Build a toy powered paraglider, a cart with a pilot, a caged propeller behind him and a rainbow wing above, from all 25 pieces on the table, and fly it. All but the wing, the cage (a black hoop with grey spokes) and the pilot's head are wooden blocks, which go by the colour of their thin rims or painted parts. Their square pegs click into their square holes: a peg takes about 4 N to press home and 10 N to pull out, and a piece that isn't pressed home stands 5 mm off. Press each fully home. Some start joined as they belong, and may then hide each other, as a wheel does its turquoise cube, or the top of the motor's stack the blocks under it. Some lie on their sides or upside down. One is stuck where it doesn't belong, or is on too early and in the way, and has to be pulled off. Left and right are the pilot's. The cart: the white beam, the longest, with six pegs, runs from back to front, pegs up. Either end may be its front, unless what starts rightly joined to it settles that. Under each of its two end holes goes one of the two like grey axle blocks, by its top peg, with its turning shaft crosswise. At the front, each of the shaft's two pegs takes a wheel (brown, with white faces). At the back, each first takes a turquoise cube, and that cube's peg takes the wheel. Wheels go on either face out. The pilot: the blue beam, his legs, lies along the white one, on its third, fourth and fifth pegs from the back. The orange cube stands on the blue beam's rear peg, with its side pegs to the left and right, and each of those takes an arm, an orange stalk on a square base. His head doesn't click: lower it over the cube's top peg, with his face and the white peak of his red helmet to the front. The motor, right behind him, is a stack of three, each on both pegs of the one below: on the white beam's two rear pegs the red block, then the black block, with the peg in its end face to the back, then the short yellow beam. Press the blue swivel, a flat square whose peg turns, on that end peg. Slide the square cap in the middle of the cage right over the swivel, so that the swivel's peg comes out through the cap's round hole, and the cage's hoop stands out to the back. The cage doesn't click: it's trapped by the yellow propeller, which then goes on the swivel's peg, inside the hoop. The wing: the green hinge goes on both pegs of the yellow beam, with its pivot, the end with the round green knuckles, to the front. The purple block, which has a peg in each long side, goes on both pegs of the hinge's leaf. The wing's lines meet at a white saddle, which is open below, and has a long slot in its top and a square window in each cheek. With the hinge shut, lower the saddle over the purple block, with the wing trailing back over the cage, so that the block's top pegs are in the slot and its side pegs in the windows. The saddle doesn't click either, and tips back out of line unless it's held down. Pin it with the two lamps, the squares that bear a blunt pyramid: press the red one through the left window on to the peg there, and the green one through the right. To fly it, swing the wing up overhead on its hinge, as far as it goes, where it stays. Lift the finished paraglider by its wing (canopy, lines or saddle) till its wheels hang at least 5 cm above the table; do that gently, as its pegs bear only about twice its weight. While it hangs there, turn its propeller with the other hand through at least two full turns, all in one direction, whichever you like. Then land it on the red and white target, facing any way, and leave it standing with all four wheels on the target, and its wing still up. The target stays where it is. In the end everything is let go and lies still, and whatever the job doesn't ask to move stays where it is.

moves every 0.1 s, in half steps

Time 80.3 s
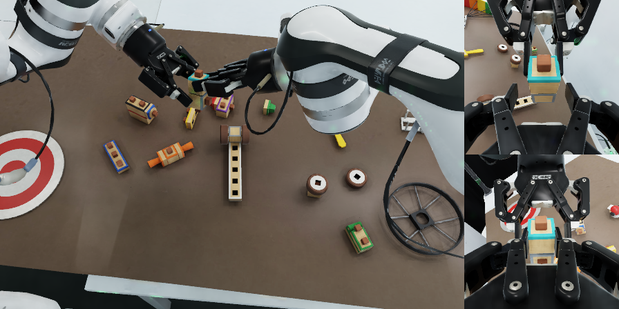C560 R486640369413545521540540582032e598580258 L486648365572544447461463416068e408584292

L500500502498500500460
L500500500498500500460
L500500500498500500462
L500500502500500500469
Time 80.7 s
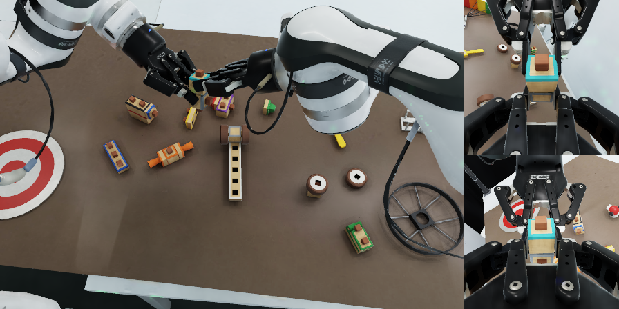C560 R486640369413545521541540582032e598580258 L486648366572544447461463416032e407584292

L500500502500500500469
L500500502500500500469
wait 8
R498498498500498500517
R498498498500498500517
